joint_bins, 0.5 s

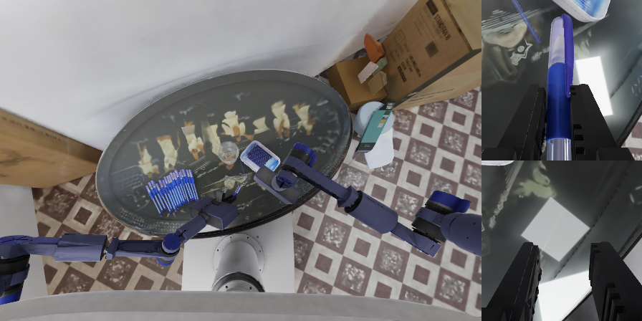R joints -56 80 30 -94 15 92 96, 293 -117 137, 0 0 -100, -59 -81 0, 20. L joints 56 70 9 -87 44 41 -123, 254 31 116, 48 -56 -67, -24 -82 51, 9. Base. Head 0 76. Camera 216 0 932, 22 0 -97, 2 -100 0

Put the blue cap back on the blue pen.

128 125 129 125 129 129 128 65 115 131 127 104 65 154 161 0 128 128 128 128 128
